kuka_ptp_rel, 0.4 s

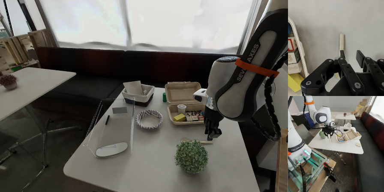R joints 2 14 -5 -161 13 174 -52, 354 -39 69, -1 0 -100, -58 81 0, 32. Camera 281 454 580, 55 -62 -56, -78 -63 -6

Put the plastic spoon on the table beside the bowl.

PTP_REL {A1 -2.27, A2 3.59, A3 2.28, A4 1.32, A5 0.31, A6 2.40, A7 -0.40}
GRIP(31.8)
